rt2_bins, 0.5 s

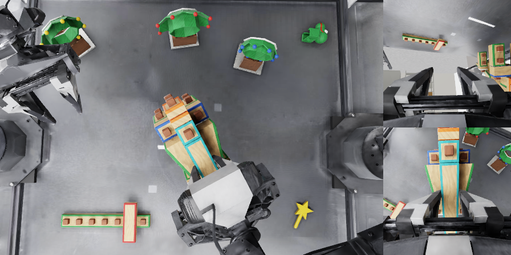R -30 -40 259, 59 31 -75, 50 -86 3, 31. L 59 215 234, -59 -31 -74, 40 -91 6, 46. Camera -7 -11 712, 9 -1 -100, 2 -100 1

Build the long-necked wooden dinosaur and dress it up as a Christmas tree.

0 128 128 128 128 128 128 255 100 146 97 137 103 107 54
